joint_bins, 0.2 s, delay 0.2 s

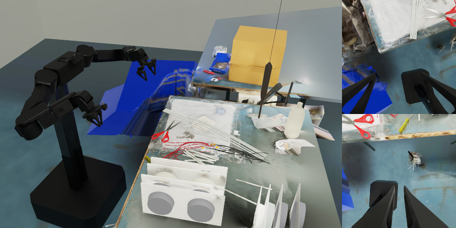R joints -71 64 60 -124 -71 -52 88, 522 -308 178, 44 2 -90, 6 -100 0, 19. L joints 63 -58 -49 117 67 38 -88, 562 289 182, 49 -10 -87, -20 -98 0, 99. Torso joints 14. Base. Camera 1354 -1454 1176, -28 77 -56, 94 35 0

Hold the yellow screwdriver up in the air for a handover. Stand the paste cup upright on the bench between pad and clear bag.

128 128 128 128 128 128 128 49 128 128 128 128 128 128 128 253 128 136 127 128
